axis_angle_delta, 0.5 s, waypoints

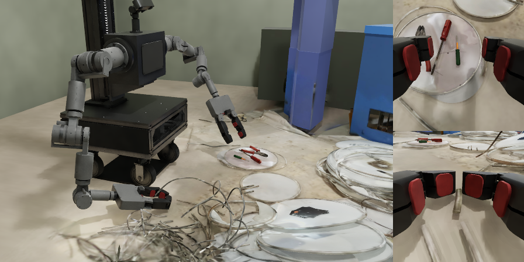R 290 -256 24, 67 68 -29, 71 -70 -1, 2. L 467 360 146, 55 -28 -79, -49 -87 -3, 106. Camera 941 -1677 952, -32 88 -34, 94 34 0

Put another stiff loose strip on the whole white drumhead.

right position: 0.0 2.3 1.9; rotation: 0.76 -0.65 -0.03 1.7; gripper: 0.0
left position: 0.0 -0.6 0.2; rotation: -0.03 -1.00 -0.06 0.6
